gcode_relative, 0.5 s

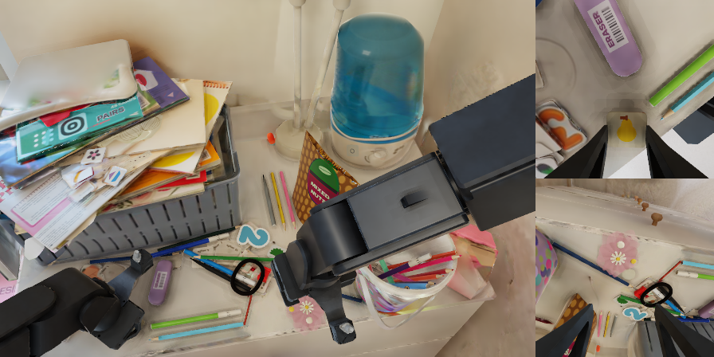R 413 -30 114, 20 5 -98, -19 98 1, 59. L 432 264 30, 13 -16 -98, -69 -72 2, 36. Camera 114 82 765, 62 -11 -78, -17 -98 0

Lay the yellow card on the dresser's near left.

T1 G91 G1 X-1.7 Y2.1 Z-19.9 A0.9 B0.1 C-1.4 S60.1
T2 G91 G1 X0.4 Y0.8 Z-5.2 A0.0 B0.0 C0.0 S30.6
